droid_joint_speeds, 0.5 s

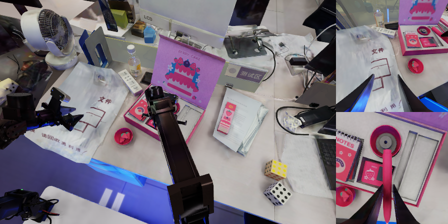R joints 34 127 117 -60 12 29, 445 -47 112, 37 1 -93, 6 -100 2, 18. L joints 10 67 47 -21 23 20, 346 294 170, 72 -26 -64, -34 -94 0, 47. Camera 119 -162 756, 50 16 -85, 31 -95 0

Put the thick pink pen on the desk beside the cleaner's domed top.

[0.22, -0.22, -0.40, 0.24, -0.16, -0.45, 0.94, 0.00, 0.00, 0.00, 0.00, 0.00, 0.00, 0.46]
